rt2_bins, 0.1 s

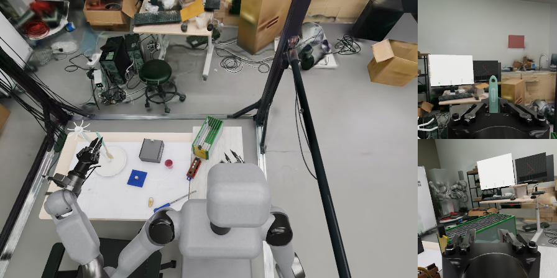R 437 -64 174, 86 51 -8, 50 -86 -14, 40. L 357 528 494, 96 -28 -2, -28 -96 0, 15. Camera -105 30 1365, 47 1 -88, 1 -100 -1

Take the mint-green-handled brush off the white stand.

0 112 141 135 135 129 142 138 128 128 128 128 128 128 255
